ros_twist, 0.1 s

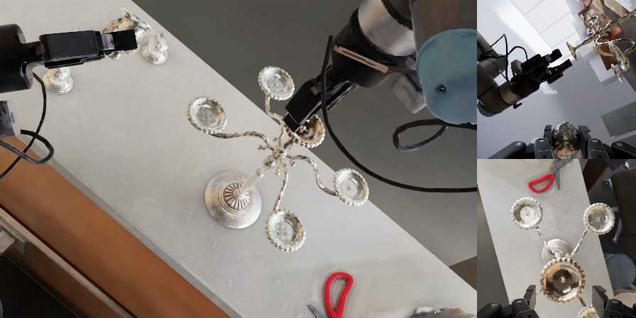R 426 -246 300, -2 1 -100, -75 66 2, 68. L 426 3 309, 39 -88 27, 55 -2 -83, 34. Camera 0 -1 847, 50 -25 -83, 15 -92 36

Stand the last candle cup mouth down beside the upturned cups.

right_twist: {linear: {x: 0.000, y: 0.000, z: 0.000}, angular: {x: 0.00, y: 0.00, z: 0.00}}
right_gripper: {position: 0.068}
left_twist: {linear: {x: 0.000, y: 0.000, z: 0.000}, angular: {x: 0.00, y: 0.00, z: 0.00}}
left_gripper: {position: 0.000}
